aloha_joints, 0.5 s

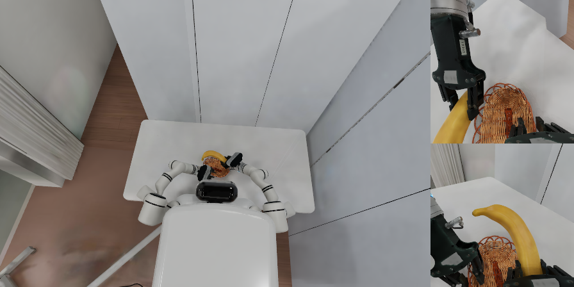R joints 14 113 -109 -88 -132 -46 141, 405 -44 104, 50 57 -65, 79 -61 8, 34. L joints -22 -114 110 76 122 59 -80, 327 22 48, 17 -60 -78, -85 31 -43, 25. Camera -186 -1 1468, 46 1 -89, 6 -100 2
[-0.384, -1.982, 1.919, 1.332, 2.126, 1.028, -1.392, 0.41, 0.238, 1.975, -1.899, -1.537, -2.309, -0.796, 2.460, 0.56]

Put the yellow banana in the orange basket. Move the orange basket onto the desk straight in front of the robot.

[-0.335, -1.825, 1.902, 1.549, 2.041, 1.134, -1.484, 0.49, 0.205, 2.010, -2.020, -1.443, -2.329, -0.637, 2.451, 0.38]
